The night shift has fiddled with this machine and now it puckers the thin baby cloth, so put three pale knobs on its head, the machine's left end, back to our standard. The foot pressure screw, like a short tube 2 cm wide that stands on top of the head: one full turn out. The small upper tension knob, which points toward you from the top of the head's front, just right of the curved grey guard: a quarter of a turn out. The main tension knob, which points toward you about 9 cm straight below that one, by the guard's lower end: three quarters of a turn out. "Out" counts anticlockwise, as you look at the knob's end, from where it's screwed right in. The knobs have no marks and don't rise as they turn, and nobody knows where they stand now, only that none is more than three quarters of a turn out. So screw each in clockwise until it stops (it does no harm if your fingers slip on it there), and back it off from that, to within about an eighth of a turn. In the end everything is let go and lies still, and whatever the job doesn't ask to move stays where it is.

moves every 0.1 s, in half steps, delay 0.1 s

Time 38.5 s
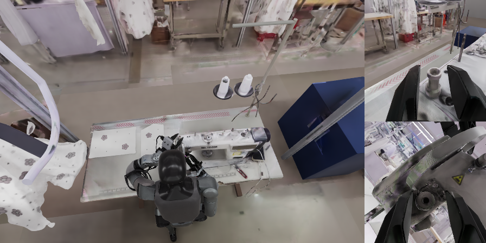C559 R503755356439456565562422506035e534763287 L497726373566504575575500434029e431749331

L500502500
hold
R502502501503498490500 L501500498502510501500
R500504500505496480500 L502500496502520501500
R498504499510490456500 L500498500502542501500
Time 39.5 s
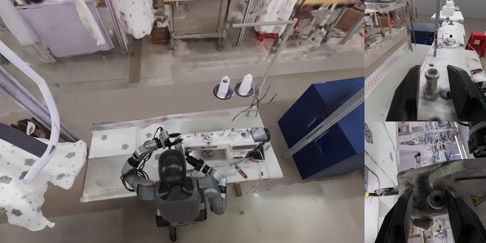C559 R502759355413502550499400502035e548759291 L498726371598504520520500402029e428744332

R505490504509482416500 L494508495499592502500
R503490504507484421500 L491510496499586502500
R501492503503490444500 L492512498498562504500
R499494502500496462500 L491510500498540504500
R501496503499500484500 L491506500501518503500
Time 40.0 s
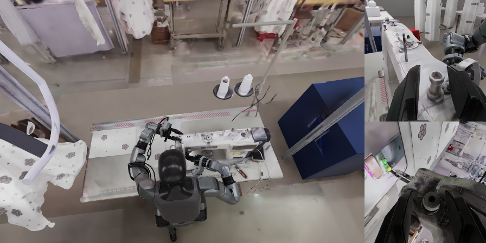C559 R503760355421546540447415494035e562752300 L498727370593504464464498407029e438736343

R501494503 L496498500502508501500
R503494504 L498496499
R502494505 L501492498
R504494506 L502490496
R504494506 L502490496
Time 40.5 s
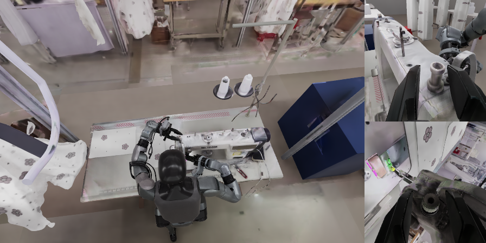C559 R503759354422549540445417494035e563751302 L497728370592504462462498408029e440735344

R502494505 L502492496
R504496506 L499496497
R503498504
hold
hold
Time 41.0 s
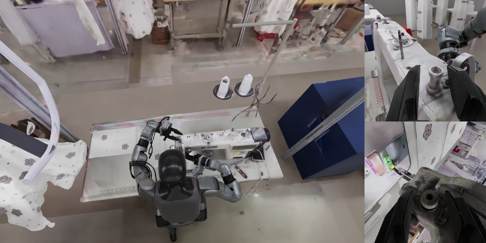C559 R503759355423548541445417494035e563751302 L497727370592505461461499408029e440735344

hold
R500500500500500504477 L499498502501496498481
R500502500500502509477 L500498500501492498481
R500502500499504520487 L501498503500480500488
R498502499501506529495 L501500503498470499494
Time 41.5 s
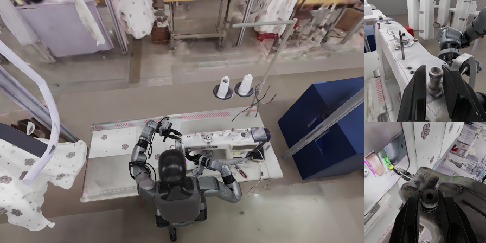C559 R503759355420544541450414495018e561752300 L497727370594505465465500406017e437736342

R498502499500508542495 L501500503498456499494
R497500501500510551495 L500500504500446500494
R497500501499512557505 L500500504500440500504
R497500501497512561500 L500500504499436502500
R497500501495512562500 L499500506499434502500
